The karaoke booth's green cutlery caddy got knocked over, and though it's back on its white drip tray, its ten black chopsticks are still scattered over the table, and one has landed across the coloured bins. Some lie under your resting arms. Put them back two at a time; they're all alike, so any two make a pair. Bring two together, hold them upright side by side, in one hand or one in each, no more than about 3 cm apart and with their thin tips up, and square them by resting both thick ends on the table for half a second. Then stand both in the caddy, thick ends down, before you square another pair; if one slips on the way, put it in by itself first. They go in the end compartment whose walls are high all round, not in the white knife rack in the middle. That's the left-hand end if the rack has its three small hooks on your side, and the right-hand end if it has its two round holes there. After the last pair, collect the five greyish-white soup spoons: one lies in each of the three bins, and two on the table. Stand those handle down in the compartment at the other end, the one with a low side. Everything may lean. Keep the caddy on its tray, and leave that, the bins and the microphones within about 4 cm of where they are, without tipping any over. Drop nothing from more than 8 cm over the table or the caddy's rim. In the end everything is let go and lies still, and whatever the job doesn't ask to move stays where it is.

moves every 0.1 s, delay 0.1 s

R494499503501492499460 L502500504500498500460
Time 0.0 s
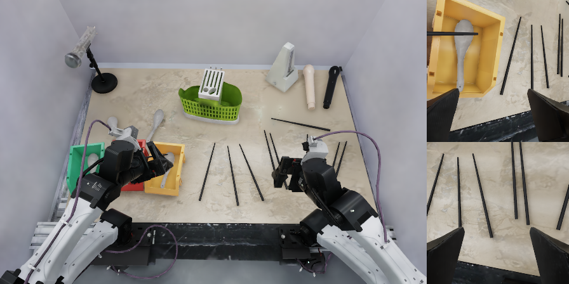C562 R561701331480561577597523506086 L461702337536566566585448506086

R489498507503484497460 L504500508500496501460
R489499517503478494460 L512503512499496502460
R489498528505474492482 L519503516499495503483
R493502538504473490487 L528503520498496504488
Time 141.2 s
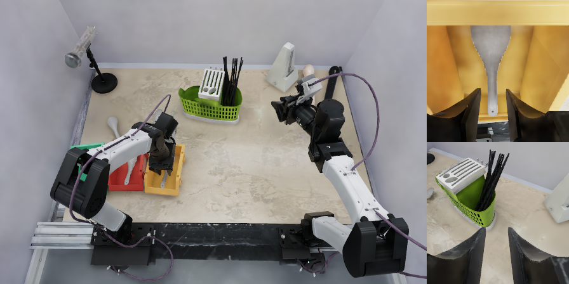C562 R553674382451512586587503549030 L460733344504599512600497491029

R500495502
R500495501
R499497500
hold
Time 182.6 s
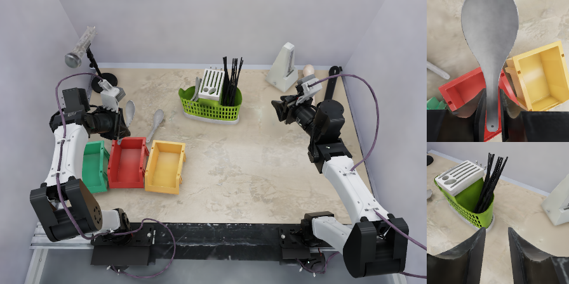C562 R553673382451510587587502549030 L433700370546570555586478455014

L535475543517515490490
L532476540516514490490
L535475540516515490490
L536474540517515489490
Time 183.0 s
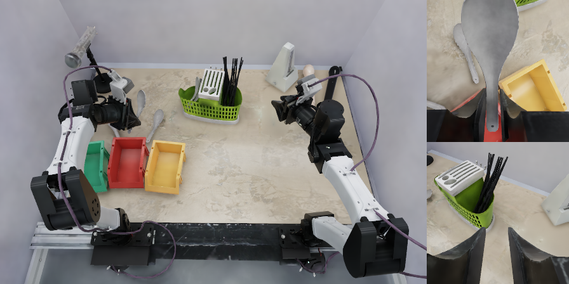C562 R553673382451510587587502549030 L442696380560559555577476441014

L534474537516514490490
L536474538517515489490
L538473538517516489490
L535474535516515490490
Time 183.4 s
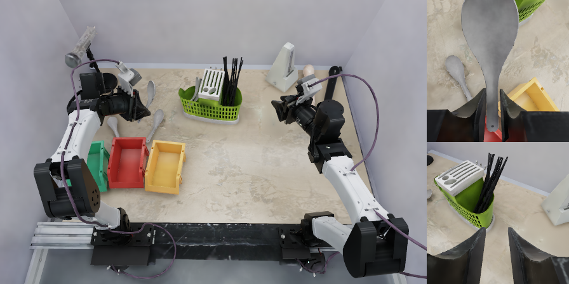C562 R553673382451510587587502549030 L450692387570549552568477431014

L537474536516516490490
L538473535516516489490
L534475532515515490490
L536476532515516490490
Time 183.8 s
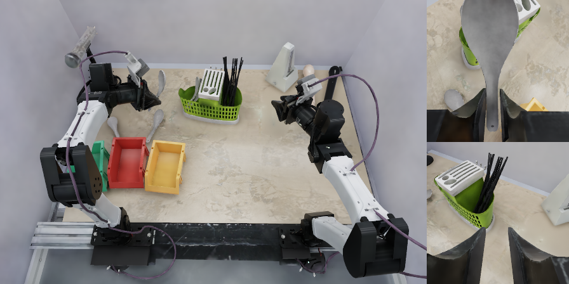C562 R553673382451510587587502549030 L460688395580537547556480420014

L537476533515516490490
L533478530513514491490
L536481531513514491490
L537484531512513491490
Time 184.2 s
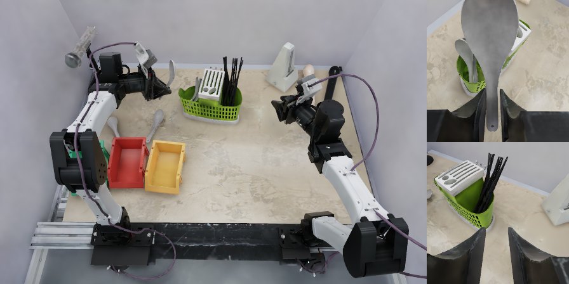C562 R553673382451510587587502549030 L468685403588528540545483412014

L533485529511511492490
L534491531510509494490
L535496531508507495490
L531496529508506496490
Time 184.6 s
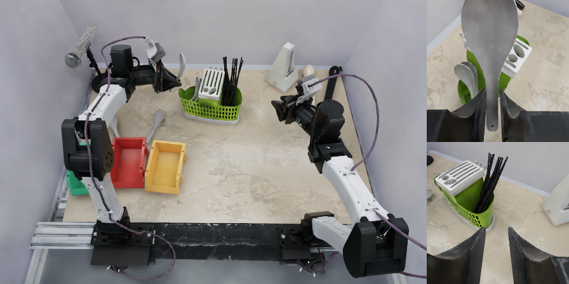C562 R553673382451510587587502549030 L476684412592520534537487408014

L530508527506504497490
L528519524505503498490
L521515520505501498490
L516521517505501498490
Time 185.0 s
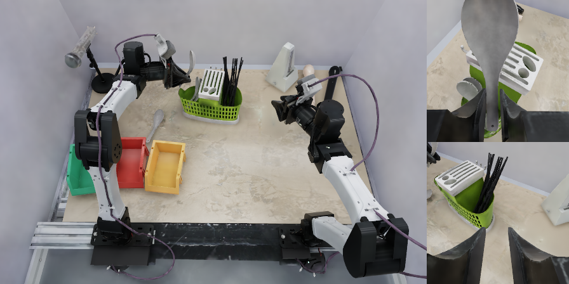C562 R553673382451510587587502549030 L484690417594518530532488406014

L511521513505500499490
L509523512506499499490
L508522509503499499490
L507525506
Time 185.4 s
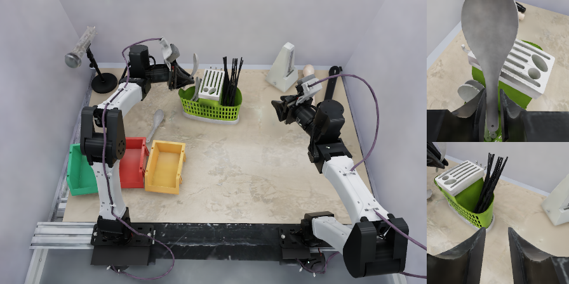C562 R553673382451510587587502549030 L485694419594517530532491406014

L507524505
L506523504
L506522504
L506521504
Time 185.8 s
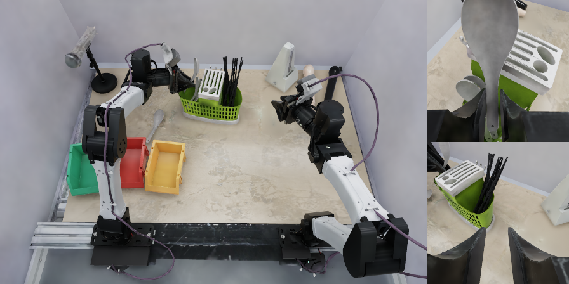C562 R553673382451510587587502549030 L485698419594516530532491406014

L506518504
L506517504500499500490
L506518503
L506519502498499500490
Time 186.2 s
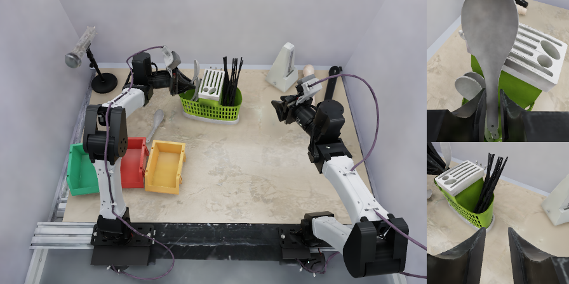C562 R553673382451510587587502549030 L485700419594516530532491406014

L506518502
L506516502
L506514502
L506512502
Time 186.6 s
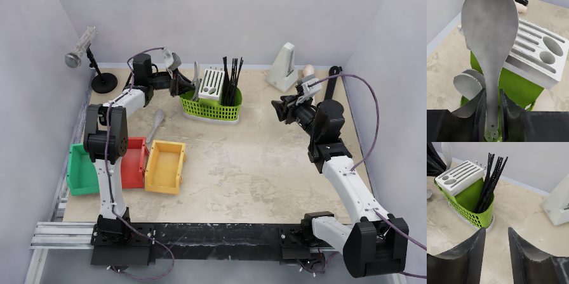C562 R553673382451510587587502549030 L485702419594517530532490406014

L506512502
L506512502
L505511502
L503508502
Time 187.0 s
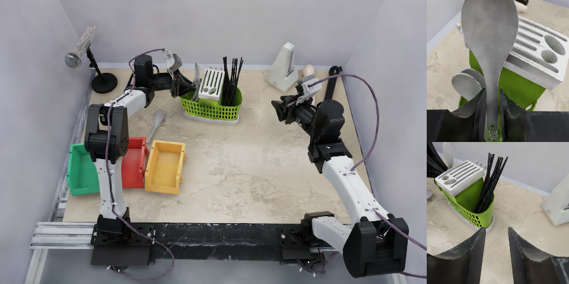C562 R553673382451510587587502549030 L487705419594517530532489406014

L501502502
L499498502
L499497501
L499498500
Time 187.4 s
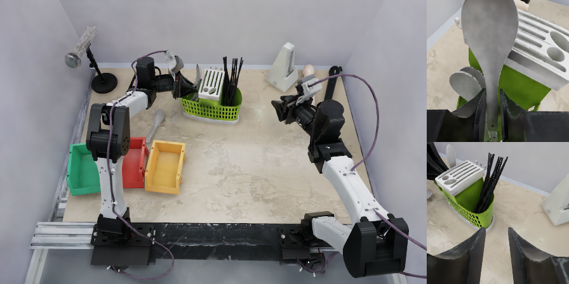C562 R553673382451510587587502549030 L487706420594517531533489406014

L499498500
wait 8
L500499499500501500519
L500499499500501500519
L500499499500501500536
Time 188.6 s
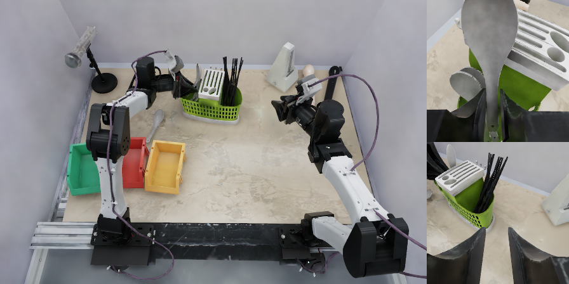C562 R553673382451510587587502549030 L487706420594517531533489406030

L501499499500501500520
L501499499500501500513
hold
L496495496
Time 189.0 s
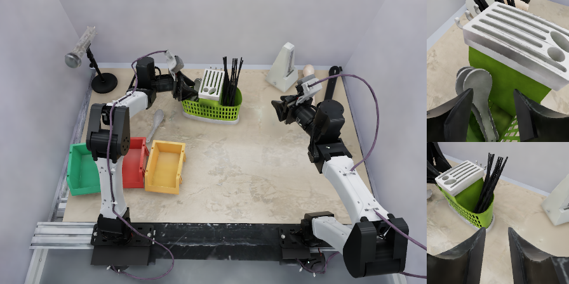C562 R553673382451510587587502549030 L487706420594517531533489406049

L493491493500503500500
L483481489500503501500
L473470487500502501500
L463460487499498504492
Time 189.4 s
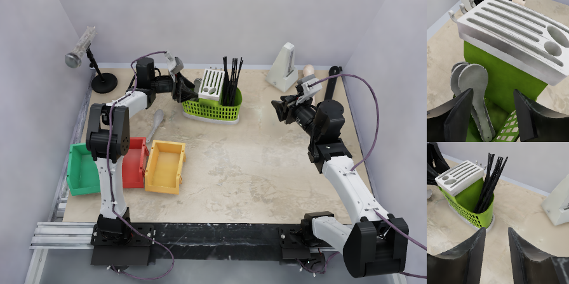C562 R553673382451510587587502549030 L485707417594519528531485406049

L459453487499496506492
L463461485494493510492
L468472483490492512500
L471487481484490515500
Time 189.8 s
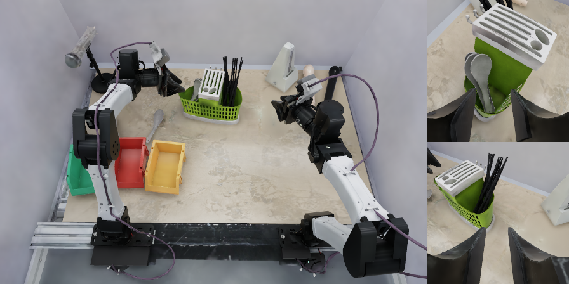C562 R553673382451510587587502549030 L473694415591526532537485408041

L471497480480488517500
L469501480480486519500
L467500479480486519500
L466500481483485520500
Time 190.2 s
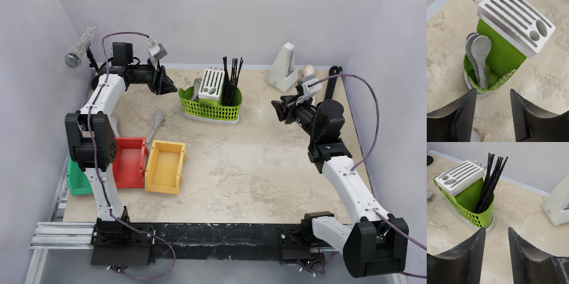C562 R553673382451510587587502549030 L467694411583545534549475416041

L466499484485485520500
L466504486486485520500
L466507486486485520500
L466511487487485520500
